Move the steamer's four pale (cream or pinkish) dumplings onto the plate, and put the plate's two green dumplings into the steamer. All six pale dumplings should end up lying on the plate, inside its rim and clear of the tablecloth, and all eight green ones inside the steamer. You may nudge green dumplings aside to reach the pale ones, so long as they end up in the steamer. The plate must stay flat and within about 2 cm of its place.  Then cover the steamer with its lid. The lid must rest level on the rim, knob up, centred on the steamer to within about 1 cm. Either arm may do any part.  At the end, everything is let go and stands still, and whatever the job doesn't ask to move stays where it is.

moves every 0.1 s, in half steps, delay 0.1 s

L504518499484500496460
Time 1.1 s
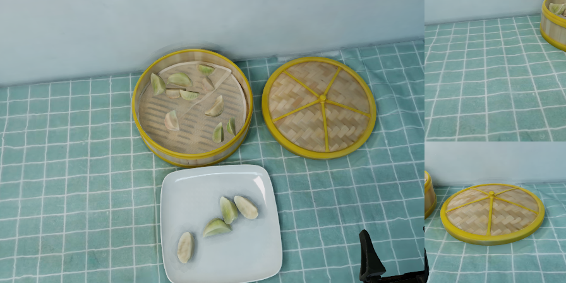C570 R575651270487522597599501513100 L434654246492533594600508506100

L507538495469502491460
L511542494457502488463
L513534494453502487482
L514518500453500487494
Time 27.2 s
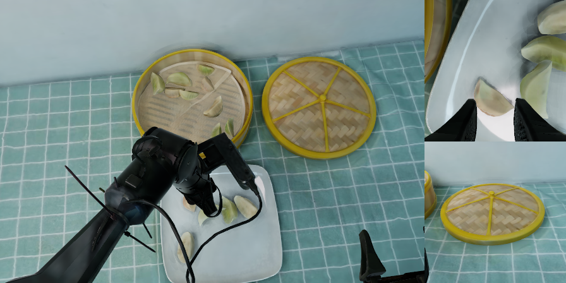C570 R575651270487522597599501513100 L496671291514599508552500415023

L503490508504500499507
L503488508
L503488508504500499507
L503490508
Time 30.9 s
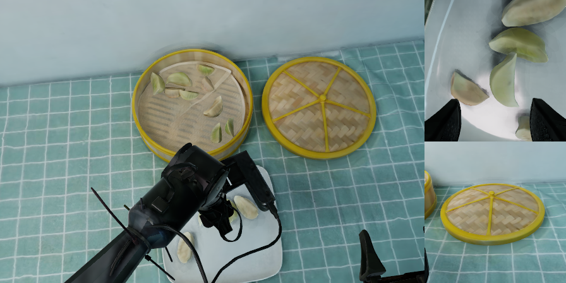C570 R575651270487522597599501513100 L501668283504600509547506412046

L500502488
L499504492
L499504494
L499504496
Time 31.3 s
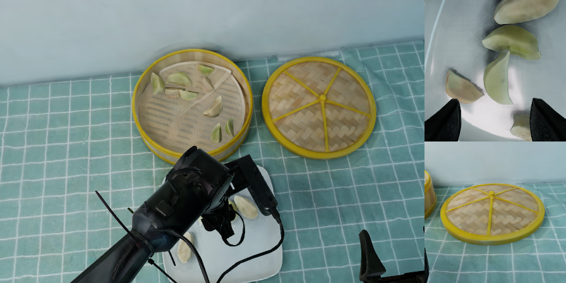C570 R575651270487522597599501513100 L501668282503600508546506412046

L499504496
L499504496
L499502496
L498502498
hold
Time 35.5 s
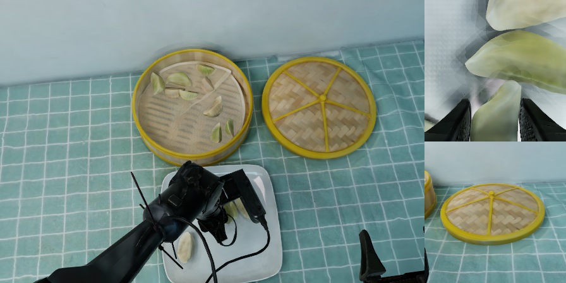C570 R575651270487522597599501513100 L500691282506600504543501410031

L500502498500500502495
L500502498500500500495
L498502498500500500495
L498502498500500500495
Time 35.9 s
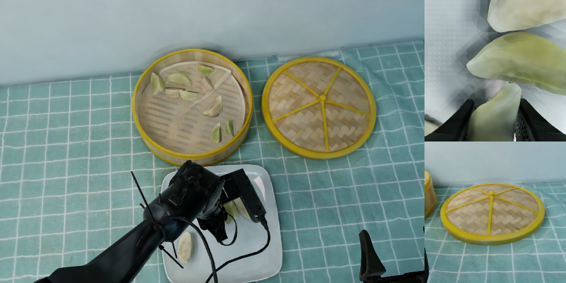C570 R575651270487522597599501513100 L501691283506600504543501410025

L498500498500500502495
L498502498500500502495
L498500498500500500495
L493484493500500500508
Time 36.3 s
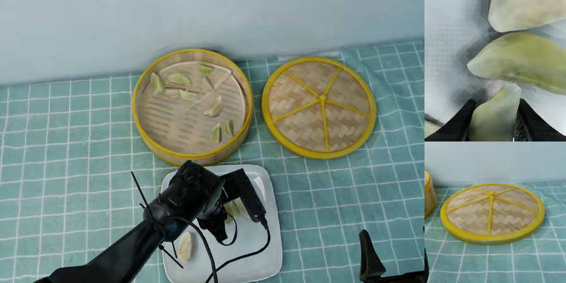C570 R575651270487522597599501513100 L501691283506600504543501410023

L486468488
L486472488
L493474495
L499474504
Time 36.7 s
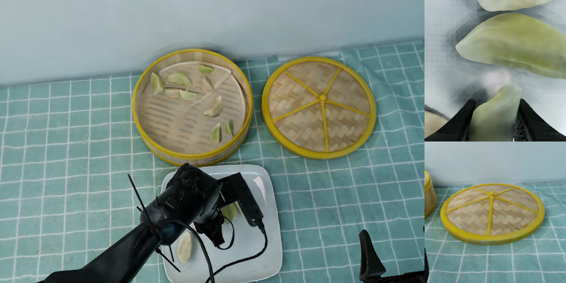C570 R575651270487522597599501513100 L499690280505600502543499410023

L501474506
L501474506
L503476507
L503480507
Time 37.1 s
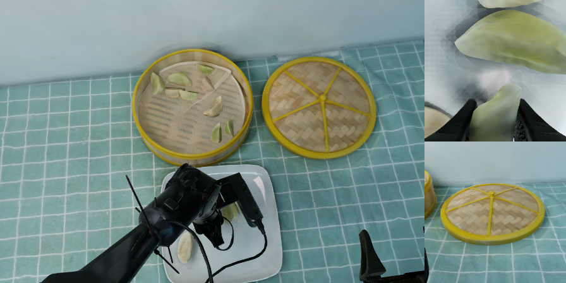C570 R575651270487522597599501513100 L499689280505600502543500410023

L501488504
L501492504
L501496504
L501498504
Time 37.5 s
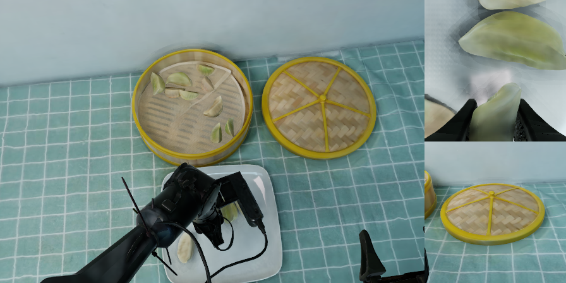C570 R575651270487522597599501513100 L499688280505600503543500410023

L501498504
L501498504
hold
hold
hold
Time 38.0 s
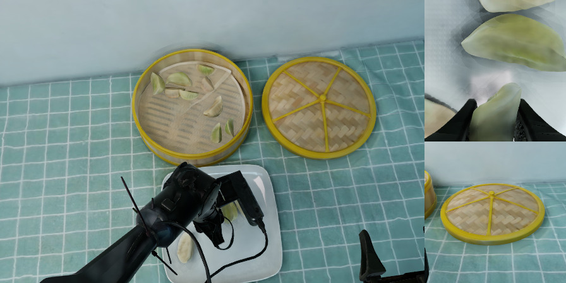C570 R575651270487522597599501513100 L499687281506600503543501410023

hold
L500472500
L500442502500498500500
L495408518505490497500
L491392531507482493500
L484414552507476491500
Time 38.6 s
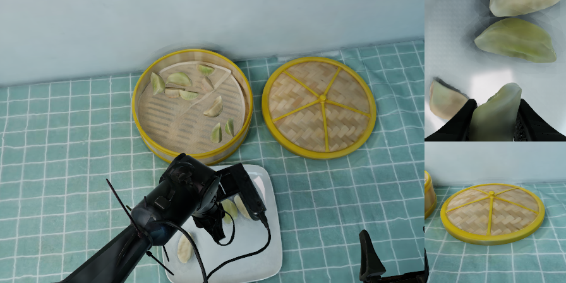C570 R575651270487522597599501513100 L499677283507600505545501410023

L478440566505474493500
L478462568503474494500
L479486572503474494500
L479504574501474494500
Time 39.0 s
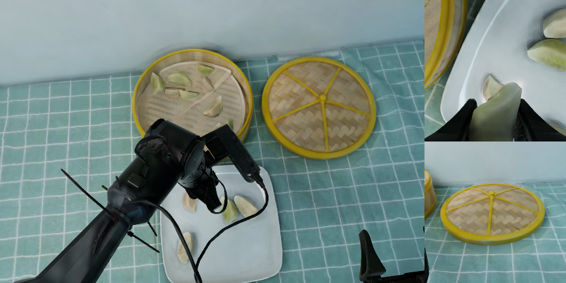C570 R575651270487522597599501513100 L496665294510599512556504417023

L481512576501476494500
L481520576501476492500
L483526574503476492500
L485532573503476492500
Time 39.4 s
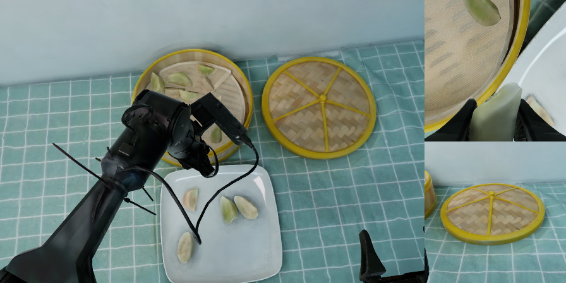C570 R575651270487522597599501513100 L492666308511598516567504426023

L491546563503480492500
L496552554503482490500
L499554546505486491500
L504546543507488491500
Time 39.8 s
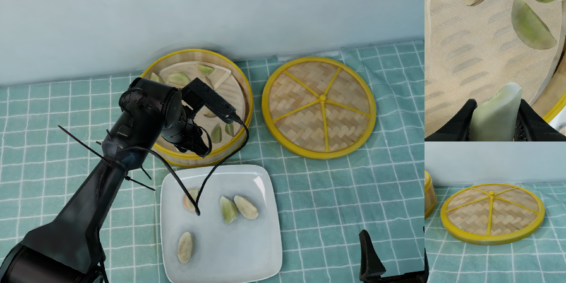C570 R575651270487522597599501513100 L489673317511598518574504433023

L506528531505490493500
L507524521505492495500
L510524514503494494500
L510526512503496494500
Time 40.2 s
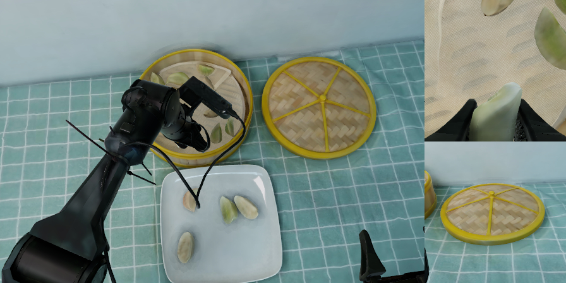C570 R575651270487522597599501513100 L488678321512597520577504436023

L509530507
L507530505
L505530505
L505530505
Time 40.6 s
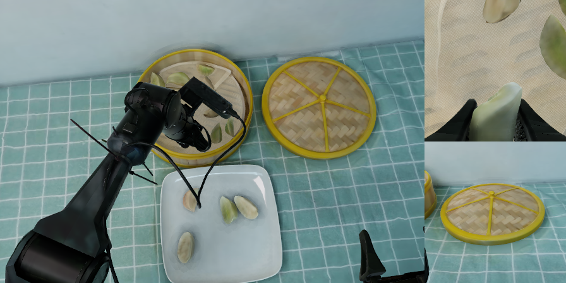C570 R575651270487522597599501513100 L489681322513597521577504437023

L506528503
L506524503
L506518501
L506514501
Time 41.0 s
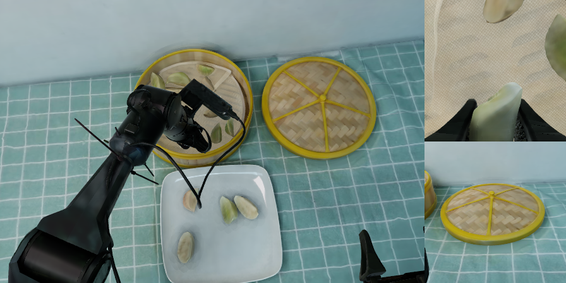C570 R575651270487522597599501513100 L489683323513597521577503437023

L506512501
L506512501
L504512501
L504510501
L502506500
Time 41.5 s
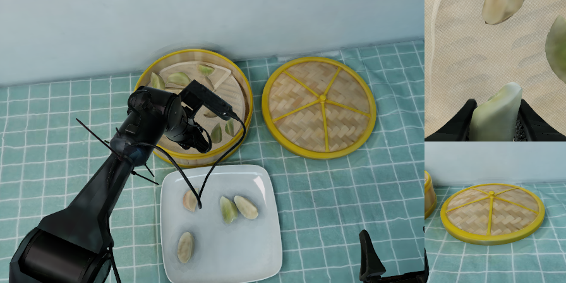C570 R575651270487522597599501513100 L489684323514597521578503437023

hold
hold
hold
L500500500502500500521
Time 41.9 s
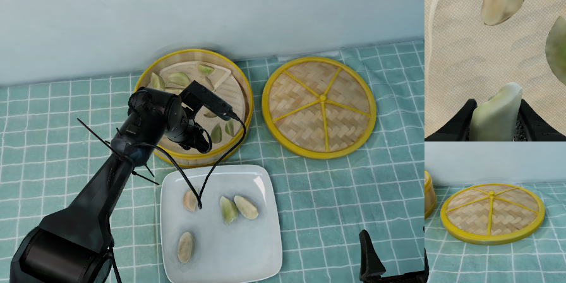C570 R575651270487522597599501513100 L489685323514597521578502437023

L500500500502500500521
L500502498500500500511
L501502494
L501502494
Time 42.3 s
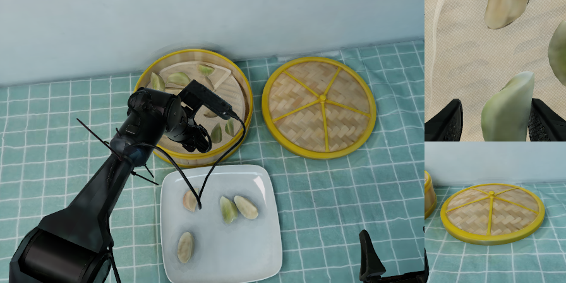C570 R575651270487522597599501513100 L489685324514596523578503438043

L501502494
L508458503507498495500
L517416511516496488500
L547396539528496478500
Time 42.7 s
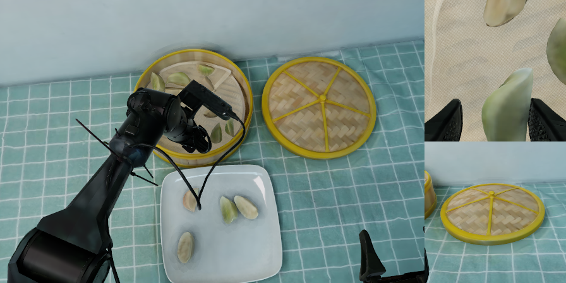C570 R575651270487522597599501513100 L489683323515596523578503438044

L573392565537496469500
L563426556528496474500
L539456534518498485500
L516484516507498493500
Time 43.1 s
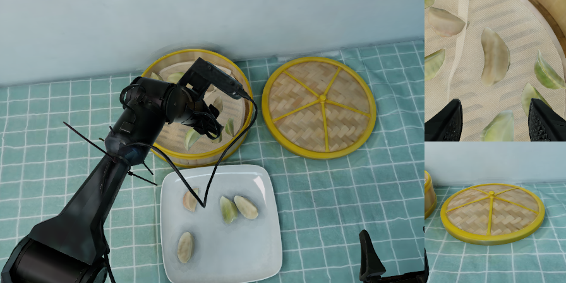C570 R575651270487522597599501513100 L497670330526590536579502439044

L508492511505498497500
L506490511505498497500
L506486511505498497500
L507488509505498497500
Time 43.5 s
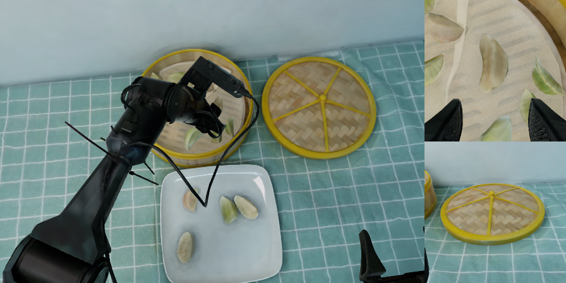C570 R575651270487522597599501513100 L498670331526589537580502440044

L505492507
L504496503
hold
hold
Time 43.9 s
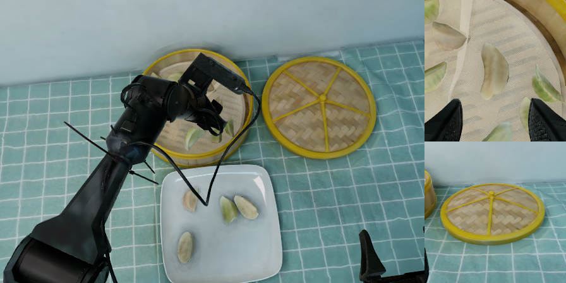C570 R575651270487522597599501513100 L499668332527588539580502440044

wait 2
L508526513
L517550523
L520564527
L514548518
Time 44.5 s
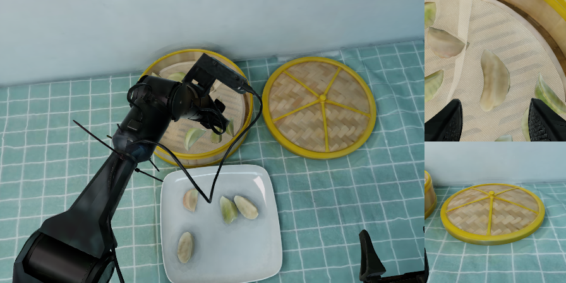C570 R575651270487522597599501513100 L500673334527588539580502440044

L510538516
L510528516
L510528516
L508526513
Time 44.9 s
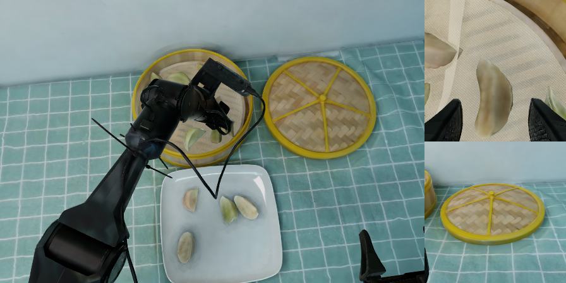C570 R575651270487522597599501513100 L503680337527588539580501440044

L506522511
L505518509500502502500
L501516506
L502518502
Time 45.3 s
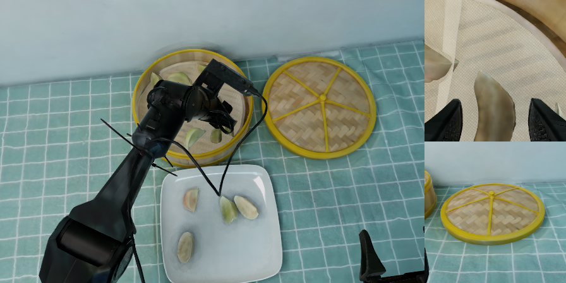C570 R575651270487522597599501513100 L504684339528587540580501440044

L500520500
L500516500
L498512498
L495510493495502503500
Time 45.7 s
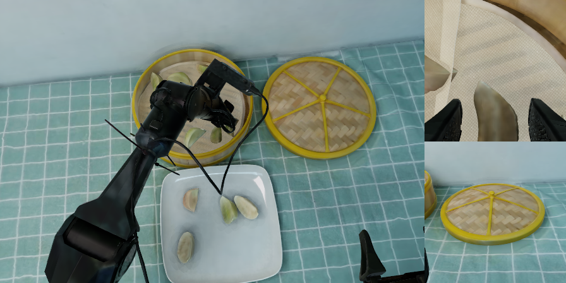C570 R575651270487522597599501513100 L505685341528587540580502440044

L493510491495502503500
L493510491495502503500
L493510491495502503500
L493510491495502503500
L495510491495500503500
L495508493495500503500
L495508493
L497506495
L496506497
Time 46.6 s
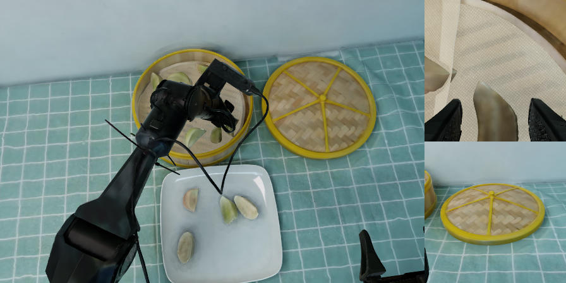C570 R575651270487522597599501513100 L505685341528587540580501440044

L496506497
L498506498
L498506498
L498504498
L498504498
L500504498
L500504498
L500504498
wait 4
L500502500498500500495
L500502500498500500495
L500502500500500500494
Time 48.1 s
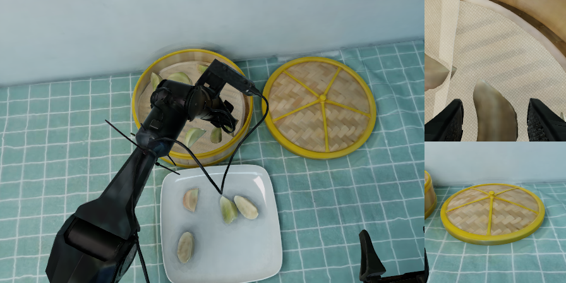C570 R575651270487522597599501513100 L505685340528588539580502440041

L500502502500500500494
L500502502500500500494
L502502502500500498494
L500502502502500498494
